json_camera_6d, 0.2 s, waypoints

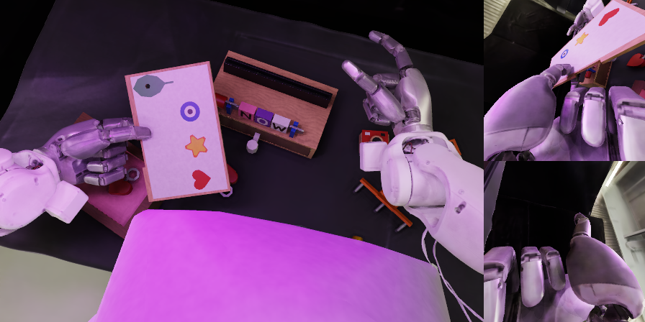R 184 -164 681, -80 -58 13, -51 57 -64, 95, tips -63 -42 199, -64 -157 197, -26 -77 97, -6 -78 92, 12 -86 82. L -141 -48 642, 99 -16 -3, 1 -12 99, 3, tips -40 90 189, -40 103 190, -27 81 94, -5 83 90, 13 89 80. Camera 794, 0 -28 -96
{"right": {"position": [0.184, -0.164, 0.681], "rotation": [-0.298, 0.579, 0.759, -0.515, 0.572, -0.639], "gripper": 0.095, "thumb": [-0.063, -0.042, 0.199], "index": [-0.064, -0.157, 0.197], "middle": [-0.026, -0.077, 0.097], "ring": [-0.006, -0.078, 0.092], "little": [0.012, -0.086, 0.082]}, "left": {"position": [-0.141, -0.048, 0.642], "rotation": [0.164, 0.980, 0.116, 0.013, -0.120, 0.993], "gripper": 0.003, "thumb": [-0.040, 0.090, 0.189], "index": [-0.040, 0.103, 0.190], "middle": [-0.027, 0.081, 0.094], "ring": [-0.005, 0.083, 0.090], "little": [0.013, 0.089, 0.080]}}

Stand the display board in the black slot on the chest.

{"right": {"position": [0.184, -0.164, 0.681], "rotation": [-0.298, 0.579, 0.759, -0.515, 0.572, -0.639], "gripper": 0.095, "thumb": [-0.064, -0.042, 0.199], "index": [-0.064, -0.157, 0.197], "middle": [-0.026, -0.077, 0.097], "ring": [-0.006, -0.078, 0.092], "little": [0.012, -0.086, 0.082]}, "left": {"position": [-0.083, -0.063, 0.623], "rotation": [-0.238, 0.919, 0.313, 0.016, -0.319, 0.948], "gripper": 0.000, "thumb": [-0.040, 0.090, 0.189], "index": [-0.040, 0.102, 0.190], "middle": [-0.027, 0.081, 0.094], "ring": [-0.005, 0.083, 0.090], "little": [0.013, 0.089, 0.080]}}
